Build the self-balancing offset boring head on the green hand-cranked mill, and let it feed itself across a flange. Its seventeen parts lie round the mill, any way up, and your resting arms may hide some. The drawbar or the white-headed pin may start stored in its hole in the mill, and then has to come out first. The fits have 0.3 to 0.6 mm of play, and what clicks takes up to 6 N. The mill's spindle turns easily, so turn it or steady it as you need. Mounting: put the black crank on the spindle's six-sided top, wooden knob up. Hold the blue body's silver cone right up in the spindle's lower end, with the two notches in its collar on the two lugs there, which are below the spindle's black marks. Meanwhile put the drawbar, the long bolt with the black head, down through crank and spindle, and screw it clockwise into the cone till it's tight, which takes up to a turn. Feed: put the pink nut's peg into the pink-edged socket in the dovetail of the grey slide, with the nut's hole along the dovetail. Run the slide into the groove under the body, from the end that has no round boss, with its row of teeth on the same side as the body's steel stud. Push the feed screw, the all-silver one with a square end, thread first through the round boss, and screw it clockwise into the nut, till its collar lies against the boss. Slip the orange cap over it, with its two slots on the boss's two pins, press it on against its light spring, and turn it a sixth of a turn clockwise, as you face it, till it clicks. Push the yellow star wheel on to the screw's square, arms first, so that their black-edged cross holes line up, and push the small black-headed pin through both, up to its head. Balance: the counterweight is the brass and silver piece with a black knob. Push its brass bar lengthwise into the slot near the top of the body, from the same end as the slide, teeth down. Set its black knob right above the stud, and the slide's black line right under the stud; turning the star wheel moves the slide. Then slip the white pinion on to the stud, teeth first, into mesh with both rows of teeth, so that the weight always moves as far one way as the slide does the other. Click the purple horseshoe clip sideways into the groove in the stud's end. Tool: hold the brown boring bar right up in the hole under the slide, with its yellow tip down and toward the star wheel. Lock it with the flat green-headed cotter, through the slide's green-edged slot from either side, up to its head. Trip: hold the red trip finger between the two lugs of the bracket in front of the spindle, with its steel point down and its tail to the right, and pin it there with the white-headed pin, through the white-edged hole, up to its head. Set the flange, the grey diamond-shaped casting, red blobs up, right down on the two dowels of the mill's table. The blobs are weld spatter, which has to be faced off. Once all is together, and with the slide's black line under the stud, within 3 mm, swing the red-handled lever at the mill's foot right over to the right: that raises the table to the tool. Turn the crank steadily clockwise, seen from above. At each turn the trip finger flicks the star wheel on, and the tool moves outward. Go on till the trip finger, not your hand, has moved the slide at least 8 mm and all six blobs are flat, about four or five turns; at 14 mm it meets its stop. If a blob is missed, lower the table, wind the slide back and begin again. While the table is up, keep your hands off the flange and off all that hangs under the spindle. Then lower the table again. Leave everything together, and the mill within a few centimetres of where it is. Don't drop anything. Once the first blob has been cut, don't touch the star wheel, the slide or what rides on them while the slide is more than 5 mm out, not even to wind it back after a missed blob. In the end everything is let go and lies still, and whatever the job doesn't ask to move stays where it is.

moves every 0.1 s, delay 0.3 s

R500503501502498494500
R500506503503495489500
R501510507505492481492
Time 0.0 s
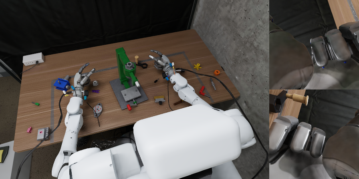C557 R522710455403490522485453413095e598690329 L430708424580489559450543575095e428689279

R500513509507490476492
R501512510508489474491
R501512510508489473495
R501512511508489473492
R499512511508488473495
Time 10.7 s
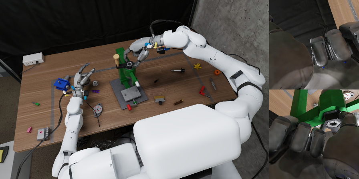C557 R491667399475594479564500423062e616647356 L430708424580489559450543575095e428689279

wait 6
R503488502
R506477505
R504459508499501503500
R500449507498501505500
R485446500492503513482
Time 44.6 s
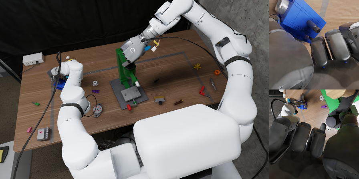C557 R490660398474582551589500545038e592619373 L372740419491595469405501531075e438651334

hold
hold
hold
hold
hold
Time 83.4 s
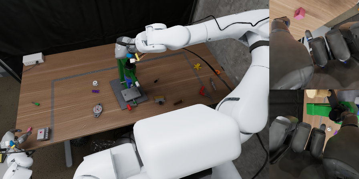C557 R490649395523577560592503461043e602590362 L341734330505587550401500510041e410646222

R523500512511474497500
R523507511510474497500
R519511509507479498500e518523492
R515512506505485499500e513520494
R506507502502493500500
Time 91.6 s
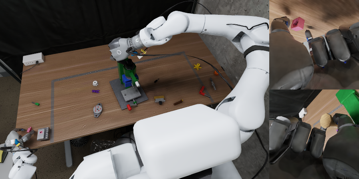C557 R476654405481558580597499524016e600598367 L339745335505586550400500509041e408654231

R498499499 L500505502
R498499499 L499502501
R498500499
R498500499
R498499499
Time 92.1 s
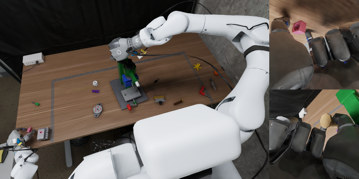C557 R476654405481558580597499524016e600598367 L339747336505586551400500509041e408656232

R498499499
R498500499
R498500499
R498499499
R498499499 L500500500500500500460
R498500499 L501500500500500500460
R498500499 L501500500500500500490
R498499499
R498499499
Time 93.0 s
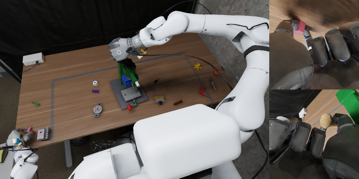C557 R476654405481558580597499524016e600598367 L338747336505586551400500509000e408656232

R498500499
R498500499
R498499499
R498499499
R498500499
R498500499
R498499499
R498499499
R498500499
R499499499 L500488500
R499499498 L500477500
R499499499 L504469501494506507500
R499499499 L509468500488511513500
L514477499483515516500
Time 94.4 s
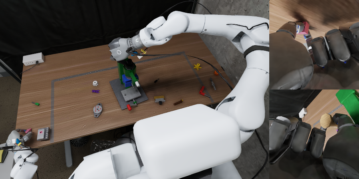C557 R476654405481558579597499524016e600598367 L339743335505586550400501508000e408652231

L516485498481516518500e496477496
L516490497480516518500e498483497
L516490497481515518500
L516489498481516518500
L518491498480516518500
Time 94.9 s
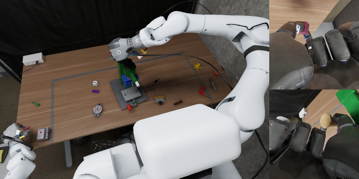C557 R476654405481558579597499524016e600598367 L344733334487596524409479535000e405639229

L518492497480516518500
L518492497480516517500e499490500
L518492497480516517500e500492499
L516492497481515517500
L516492497481515518500
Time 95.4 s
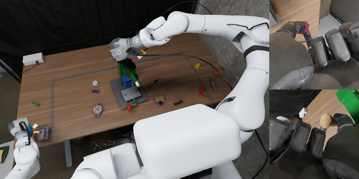C557 R476654405481558579597500524016e600598367 L352728332455589496435470570000e403631230

L517492497481516518500
L518493496480516517500
L517494496480515517500
L514500498483513515500e500503500
L513507499487511512500e500508502
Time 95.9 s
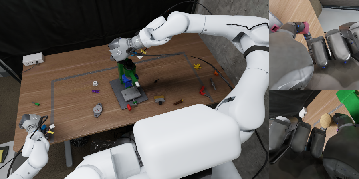C557 R476654405481558579597500524016e600598367 L358723331428568486463480591000e403628231

L507516499493505506500
L503521501
L499515501
L499506500
Le501503497
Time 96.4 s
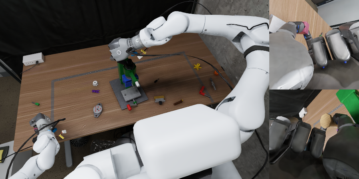C557 R476654405481558579597500524016e600598367 L363727330416553485479493597000e402628232

hold
hold
L501499502
hold
hold
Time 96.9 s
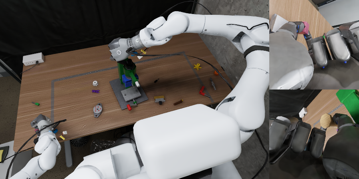C557 R476654405481558579597500524016e600598367 L362729330416552485479493597000e402630234

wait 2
L499503501506501501500
L499505501513503502500
L499510497516503503500
L498513495517503503500e498520513
L499511496513503503500e500522506
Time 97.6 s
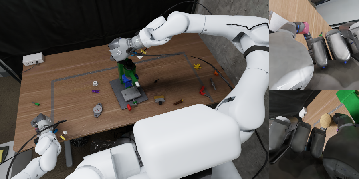C557 R476654405481558579597500524016e600598367 L362728332415552493481483597000e402631235

L498508498510502503500
L498505502509502503500
L498506503505501502500e509524484
L497507501e511521479
L496508499
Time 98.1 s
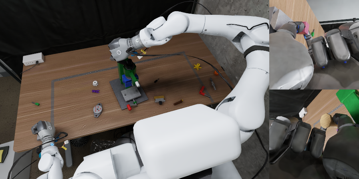C557 R476654405481558579597500524016e600598367 L363732330413548507487462592000e402639237

L500500500500500500500
L500500500
hold
hold
hold
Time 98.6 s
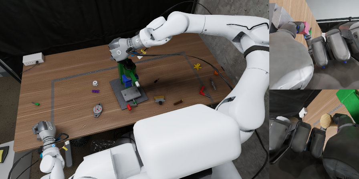C557 R476654405481558579597500524016e600598367 L362733332412547509487459590000e404645233

hold
L499498501
L499495503
L499494500e505500488
L499494496500499499500e508502482
L497496493
L498496498
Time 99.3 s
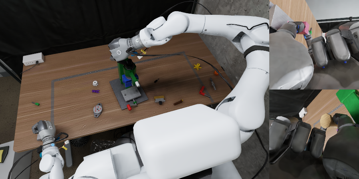C557 R476654405481558579597500524016e600598367 L362732333412547510488460591000e404644233

L499498500e503503495
Le503503495
L499498500
L499497502
L499497501
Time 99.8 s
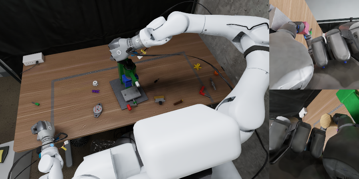C557 R476654405481558579597500524016e600598367 L362732331413549507486461591000e406645229

L499498501
L500498501
hold
hold
L500500500498501499500
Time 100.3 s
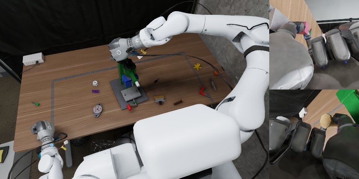C557 R476654405481558579597500524016e600598367 L362731331413549508486460591000e407645228

L500502500496502498500
L500503501497502499500e506504491
L500504502e510513488
L498506500
L498507501
L499507498
L500500500500500500500
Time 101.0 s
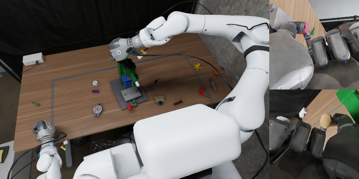C557 R476654405481558579597500524016e600598367 L362733332414550508487464592000e408646226

L500500500
hold
hold
hold
L499497500
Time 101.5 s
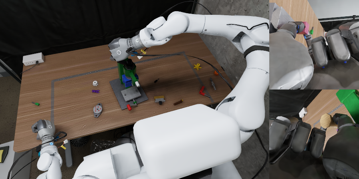C557 R476654405481558579597500524016e600598367 L362733333414550509488463592000e408647226

L499494501
L500493499
L501495496e507502489
L501497494499499500500e508503487
L500498495
L499496500
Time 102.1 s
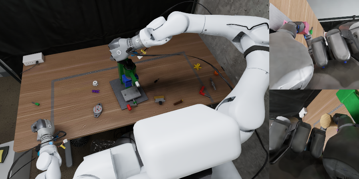C557 R476654405481558579597500524016e600598367 L362731332414550509488464592000e408646225

L499498500
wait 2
L500501499
L500503499
L500506499
L498506500
L498506500
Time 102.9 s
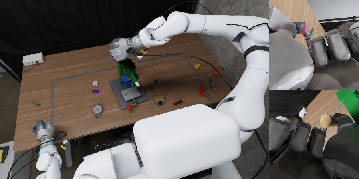C557 R476654405481558579597500524016e600598367 L362732331414550507487464593000e410647223

L499507499
L500508497
L500500500500500500500
L500500500
hold
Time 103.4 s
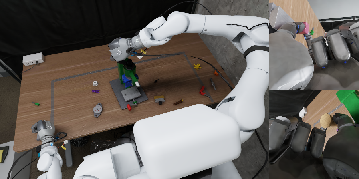C557 R476654405481558579597500524016e600598367 L362733332414549508487463592000e410649223

hold
hold
L500497501
L499494502
L499493499
L500494496499500500500
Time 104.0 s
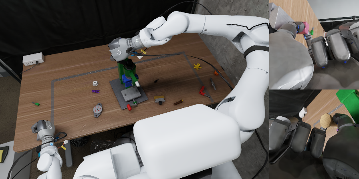C557 R476654405481558579597500524016e600598367 L362732332414550508487464592000e410648223

L501497495
L500498497e504500494
Le504503495
hold
L500496503
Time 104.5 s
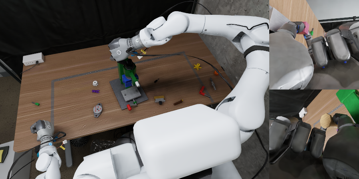C557 R476654405481558579597500524016e600598367 L362731331414550507487465593000e410646222

L500497503
L500498502
L500498502
L500498501
hold
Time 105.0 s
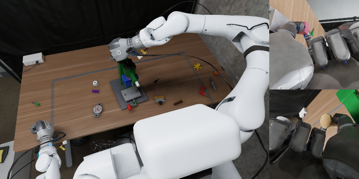C557 R476654405481558579597500524016e600598367 L362731330414550507487465593000e411647221

L500501501
L501504501
L501506501
L500506501
L500506501
L500507499
L500508497
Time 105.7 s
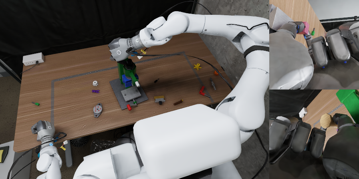C557 R476654405481558579597500524016e600598367 L362733331414550507487465593000e411648222

L500500500500500500500
L500500500
hold
hold
hold
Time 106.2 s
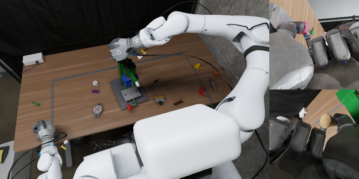C557 R476654405481558579597500524016e600598367 L362733332414550508488463592000e411649223

L499497501
L499494503
L500493500
L501493497
L501495495500500499500
L500496497
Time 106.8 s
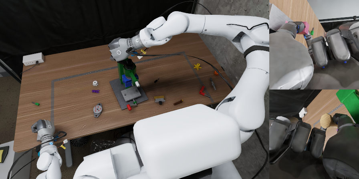C557 R476654405481558579597500524016e600598367 L362732332414550508487464592000e411648222

L500497500
hold
hold
hold
hold
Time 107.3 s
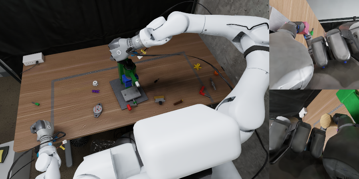C557 R476654405481558579597500524016e600598367 L362731331414551507487464592000e411647221

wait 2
L501500499
L501502497
L501506497
L501509497
L500509498
L499508499
L499507498
L500508496498500499500
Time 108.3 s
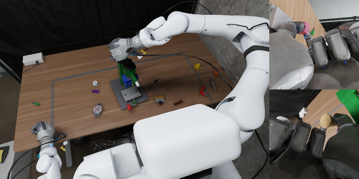C557 R476654405481558579597500524016e600598367 L362733330414551508487464592000e411648221

L500500500500500500500
hold
hold
hold
hold
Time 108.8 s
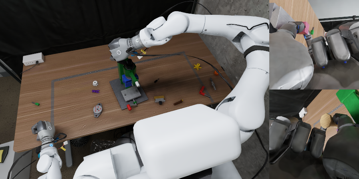C557 R476654405481558579597500524016e600598367 L362733331414550509488463592000e411649222

hold
L500498501
L499494502
L499493499499500499500
L499493496498500499500
L500496496
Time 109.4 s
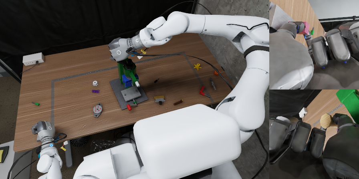C557 R476654405481558579597500524016e600598367 L362732331414550508487463592000e411648221

L500498499
hold
hold
hold
hold
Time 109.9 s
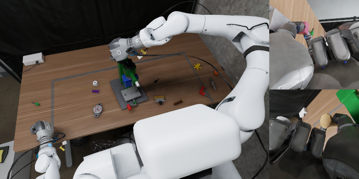C557 R476654405481558579597500524016e600598367 L362730330414551507487465593000e411646220

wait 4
L501503499
L502505497
L501505497
L499502498
hold
hold
hold
L499502500501500501500
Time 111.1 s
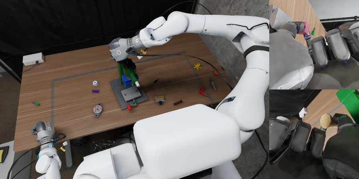C557 R476654405481558579597500524016e600598367 L363732329415552507487465593000e411647221

L498504499
L500507499
L500507499
L501508499
L500508499
L500506499
L500502500
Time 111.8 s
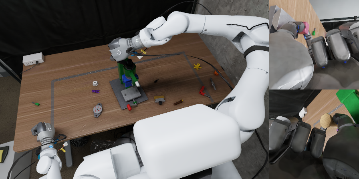C557 R476654405481558579597500524016e600598367 L362734329414551508487464592000e412649221

hold
L500502499
L500502499
hold
L501501499
L501501499
L501501499500500500540
L501501499500500500540
L501504497499499499534
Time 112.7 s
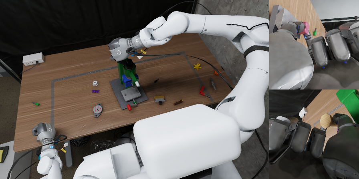C557 R476654405481558579597500524016e600598367 L362735329414551508487464592000e412650221

L502515490496499498507
L502517488496499498500
L502517488496499498500
L502517488496499498500
L502517488496499497500
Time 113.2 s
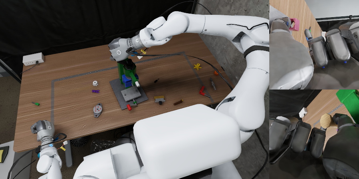C557 R476654405481558579597500524016e600598367 L362731332413548511489460591037e412650222

L502517488496499497500
L502517488496498498500
L503517488495498498500
L503517488496499498500
L503517488496499498500
L502514489496499498500
